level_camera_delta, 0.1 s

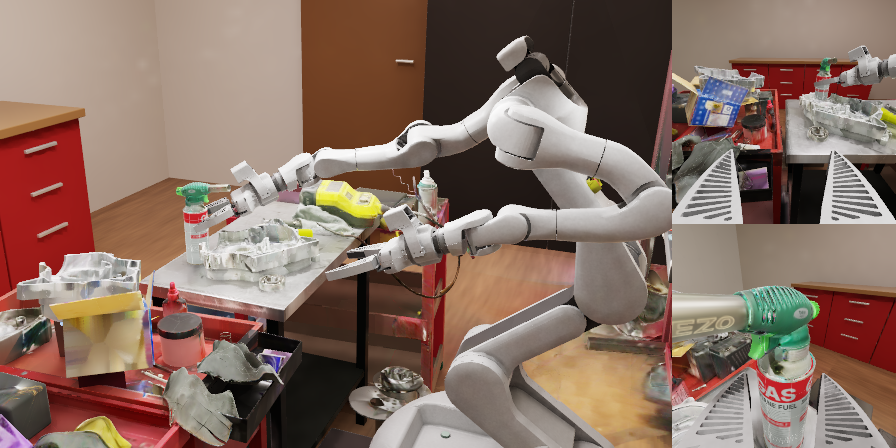R -388 679 1878, -89 38 -24, -27 0 96, 92. L 12 650 1507, -86 37 35, 37 -1 93, 119. Camera 797, 0 34 94, 100 0 0

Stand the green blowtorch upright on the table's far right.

R500498499500500501501
